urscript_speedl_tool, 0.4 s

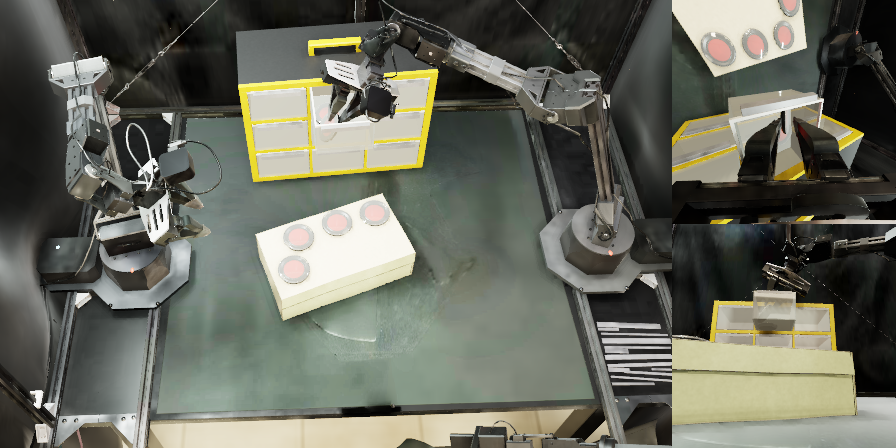R 4 997 916, -45 88 -17, -88 -47 -9, 24. L -231 998 682, 68 71 18, -27 2 96, 61. Camera 1264, 0 83 56, 100 0 0

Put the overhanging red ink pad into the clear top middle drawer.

speedl(in_tool([0.001, 0.002, -0.019, 0.00, 0.00, 0.00]), a=5) # right
rq_move(155) # right
speedl(in_tool([0.000, 0.000, 0.000, 0.00, 0.00, 0.00]), a=5) # left
rq_move(0) # left
